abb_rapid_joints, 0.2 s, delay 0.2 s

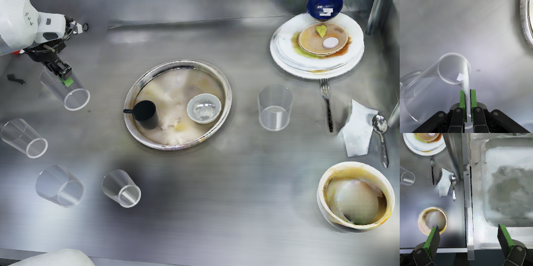R joints -3 -64 -7 -160 -3 125 -7, 346 -361 404, 49 0 -87, 1 -100 0, 87. L joints 26 26 -2 -108 2 140 54, 610 574 135, 11 4 -99, -50 -86 -9, 9. Camera 0 -1 721, 57 21 -79, 13 -98 -17
T_ROB_R: MoveAbsJ [-3.4,-63.8,-7.0,-160.1,-3.0,124.8,-6.7], vmax, fine, tool0;
T_ROB_R: g_MoveTo 87.4;
T_ROB_L: MoveAbsJ [25.5,25.6,-2.0,-107.8,1.7,140.0,53.7], vmax, fine, tool0;
T_ROB_L: g_MoveTo 8.7;

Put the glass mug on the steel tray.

T_ROB_R: g_MoveTo 87.5;
T_ROB_L: MoveAbsJ [15.7,18.2,-4.7,-112.1,5.1,137.4,38.5], vmax, fine, tool0;
T_ROB_L: g_MoveTo 0.2;
